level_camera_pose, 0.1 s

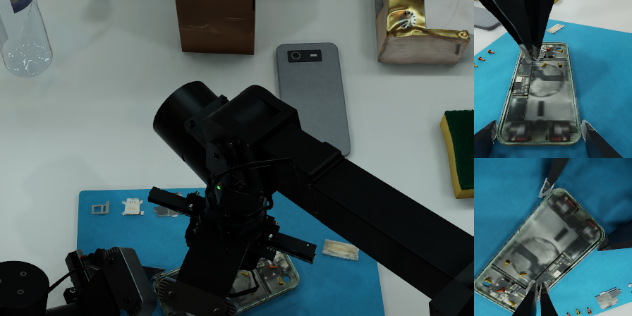R 6 811 312, -7 100 -7, -93 -4 37, 4. L -55 848 271, 83 41 38, 42 0 -91, 73. Camera 860, 2 88 47, 100 -2 0
R501703328493600493407496537004 L486712318583541538542500409073

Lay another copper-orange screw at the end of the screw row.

R505704334496600495417499555000 L486712318583541538542500409061
